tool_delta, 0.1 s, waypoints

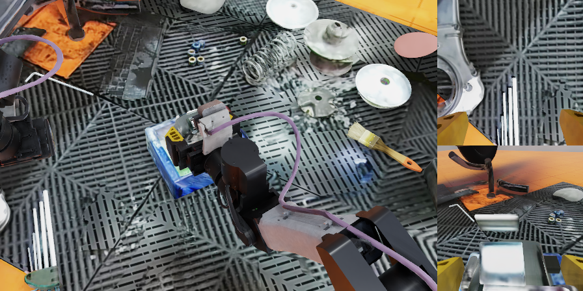R -7 702 493, -47 15 87, 88 -1 47, 76. L -296 662 402, -12 92 38, 96 1 30, 73. Camera 854, 4 84 54, 100 -5 0

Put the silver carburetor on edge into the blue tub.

R461500497501494501461 L500500500499500500501
